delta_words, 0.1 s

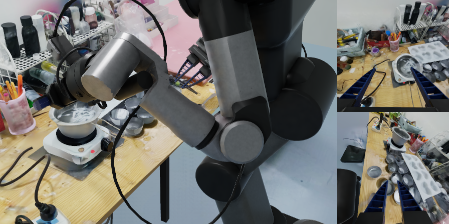R 40 645 1073, -73 53 -43, -65 -34 68, 26. L -256 518 796, -58 60 55, 69 1 73, 102. Camera 746, 0 58 82, 100 0 0

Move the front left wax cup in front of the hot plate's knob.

R right 3 down 4 near 12 tipaway 2 ccw 5 tipright 1 close 1
